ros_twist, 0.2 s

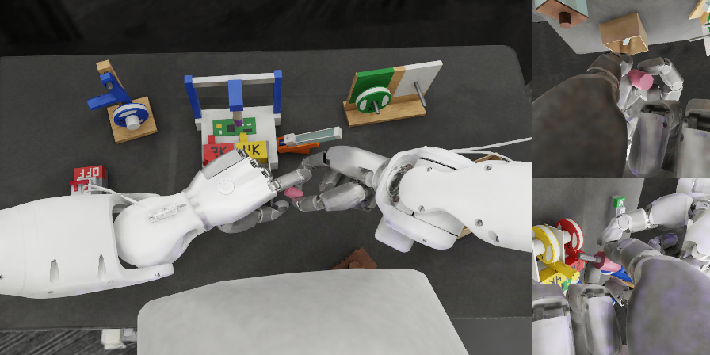R 382 -22 202, -24 76 -60, -85 13 51, 13, tips -36 -83 195, -35 -103 193, -16 -72 106, 1 -77 95, 21 -84 84. L 386 -13 206, 31 -59 -74, 61 -48 63, 34, tips -46 74 199, -44 116 198, -17 71 106, 1 78 96, 18 81 87. Camera 158 26 840, 37 0 -93, -1 -100 0

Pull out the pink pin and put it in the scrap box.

right_twist: {linear: {x: 0.000, y: 0.000, z: 0.000}, angular: {x: 0.00, y: 0.00, z: 0.00}}
right_gripper: {position: 0.002}
right_thumb: {thumb_x: 0.000, thumb_y: 0.000, thumb_z: 0.000}
right_index: {index_x: 0.000, index_y: 0.000, index_z: 0.000}
right_middle: {middle_x: 0.000, middle_y: 0.000, middle_z: 0.000}
right_ring: {ring_x: 0.000, ring_y: 0.000, ring_z: 0.000}
right_little: {little_x: 0.000, little_y: 0.000, little_z: 0.000}
left_twist: {linear: {x: -0.022, y: 0.039, z: 0.052}, angular: {x: 0.00, y: 0.00, z: 0.00}}
left_gripper: {position: 0.036}
left_thumb: {thumb_x: 0.000, thumb_y: 0.000, thumb_z: 0.000}
left_index: {index_x: 0.000, index_y: 0.000, index_z: 0.000}
left_middle: {middle_x: 0.000, middle_y: 0.000, middle_z: 0.000}
left_ring: {ring_x: 0.000, ring_y: 0.000, ring_z: 0.000}
left_little: {little_x: 0.000, little_y: 0.000, little_z: 0.000}
